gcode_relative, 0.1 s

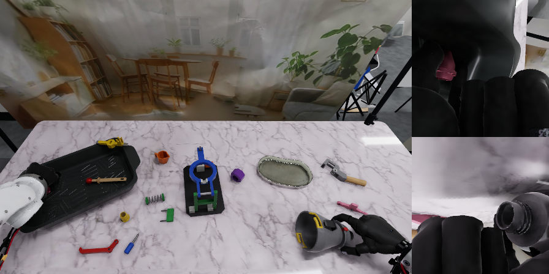R 333 -423 18, 0 67 -74, -100 1 0, 59, tips -34 -111 190, -19 -193 203, -24 -135 99, -2 -129 88, 10 -129 84. L 479 546 15, -8 30 -95, 95 30 1, 21, tips -12 140 197, 0 163 186, -23 135 90, -9 132 79, 7 126 76. Camera 96 -11 705, 68 0 -73, 0 -100 1

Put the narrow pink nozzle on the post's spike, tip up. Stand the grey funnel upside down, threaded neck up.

T1 G91 G1 X-0.3 Y0.3 Z-0.4 A-0.1 B0.1 C0.1 S44.7
T2 G91 G1 X0.0 Y0.0 Z0.0 A0.0 B0.0 C0.0 S7.1
